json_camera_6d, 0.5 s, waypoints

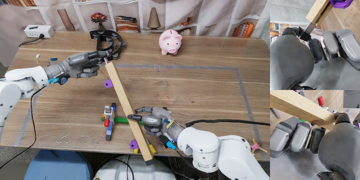R -14 94 664, -97 8 24, -23 8 -97, 26, tips -37 -147 233, -36 -183 234, -9 -140 134, 11 -142 126, 27 -153 114. L -107 -128 666, 97 -11 -21, 20 -10 98, 26, tips -39 151 227, -39 186 228, -13 148 138, 9 151 137, 24 157 119. Camera 786, 0 -53 -85
{"right": {"position": [-0.014, 0.094, 0.664], "rotation": [0.095, 0.994, 0.057, -0.233, 0.078, -0.969], "gripper": 0.026, "thumb": [-0.037, -0.147, 0.233], "index": [-0.036, -0.183, 0.234], "middle": [-0.009, -0.140, 0.134], "ring": [0.011, -0.142, 0.126], "little": [0.027, -0.153, 0.114]}, "left": {"position": [-0.107, -0.128, 0.666], "rotation": [0.127, 0.989, 0.075, 0.198, -0.099, 0.975], "gripper": 0.026, "thumb": [-0.039, 0.151, 0.227], "index": [-0.039, 0.186, 0.228], "middle": [-0.013, 0.148, 0.138], "ring": [0.009, 0.151, 0.137], "little": [0.024, 0.157, 0.119]}}

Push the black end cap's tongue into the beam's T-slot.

{"right": {"position": [-0.015, 0.092, 0.662], "rotation": [0.092, 0.994, 0.063, -0.230, 0.083, -0.970], "gripper": 0.000, "thumb": [-0.037, -0.147, 0.233], "index": [-0.036, -0.183, 0.234], "middle": [-0.009, -0.140, 0.134], "ring": [0.011, -0.142, 0.126], "little": [0.027, -0.153, 0.114]}, "left": {"position": [-0.105, -0.121, 0.666], "rotation": [0.130, 0.988, 0.079, 0.196, -0.103, 0.975], "gripper": 0.000, "thumb": [-0.039, 0.151, 0.227], "index": [-0.039, 0.186, 0.228], "middle": [-0.013, 0.148, 0.138], "ring": [0.009, 0.151, 0.137], "little": [0.024, 0.157, 0.119]}}
